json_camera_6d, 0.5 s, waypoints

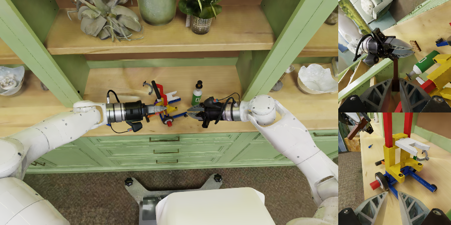R 95 1 824, -83 1 56, 31 -82 47, 18. L -23 -21 746, 96 -10 27, -27 -6 96, 9. Camera 809, 0 -50 -87
{"right": {"position": [0.095, 0.001, 0.824], "rotation": [-0.468, -0.565, -0.679, 0.312, -0.825, 0.471], "gripper": 0.018}, "left": {"position": [-0.023, -0.021, 0.746], "rotation": [0.081, 0.993, 0.086, -0.274, -0.061, 0.960], "gripper": 0.009}}

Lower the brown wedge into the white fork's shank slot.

{"right": {"position": [0.095, 0.002, 0.825], "rotation": [-0.470, -0.566, -0.677, 0.312, -0.824, 0.473], "gripper": 0.018}, "left": {"position": [-0.043, -0.037, 0.757], "rotation": [-0.002, 0.914, 0.406, -0.318, -0.385, 0.866], "gripper": 0.000}}
